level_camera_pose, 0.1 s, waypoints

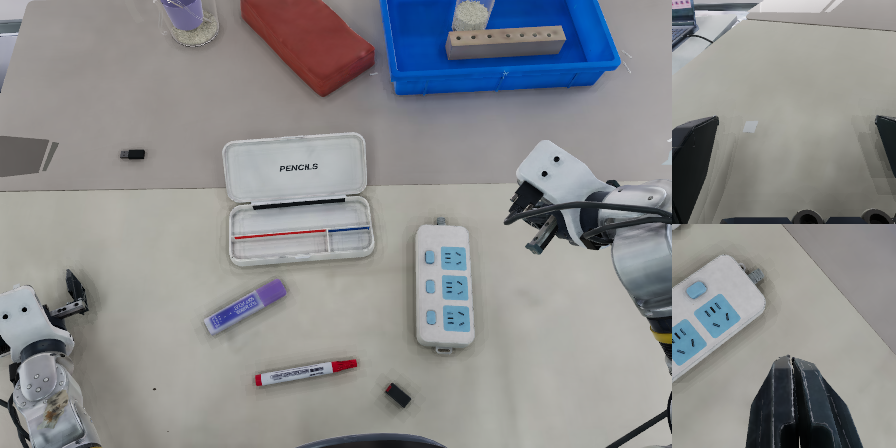R 228 551 268, -31 85 44, 65 -14 74, 0. L -403 664 220, -46 29 84, 89 12 44, 82. Camera 691, 0 91 42, 100 0 0
R557638317469585544565486574000 L399666305454529584589512544082

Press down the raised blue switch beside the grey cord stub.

R554639315467589533560492580000
